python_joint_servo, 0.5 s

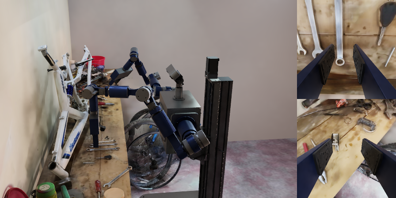R joints -83 0 150 -116 73 129 48, 421 -674 137, 49 -49 -72, -71 -71 0, 50. L joints -58 110 83 -57 -12 -89 -17, 519 111 47, 0 2 -100, -3 100 2, 31. Torso joints 385. Base. Head 0 42. Camera 402 1659 855, -10 -93 -34, -99 11 0
right.servo_j([-1.457, -0.008, 2.619, -2.027, 1.279, 2.259, 0.832])
right.gripper.move(0.050)
left.servo_j([-1.015, 1.913, 1.457, -0.992, -0.209, -1.545, -0.303])
left.gripper.move(0.031)
torso.move(0.385)
base.move(0.000, 0.000, 0.000)
head.move(0.000, 0.731)

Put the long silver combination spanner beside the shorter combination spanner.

left.servo_j([-1.214, 1.863, 1.650, -1.354, -0.201, -1.437, -0.339])
head.move(0.000, 0.730)
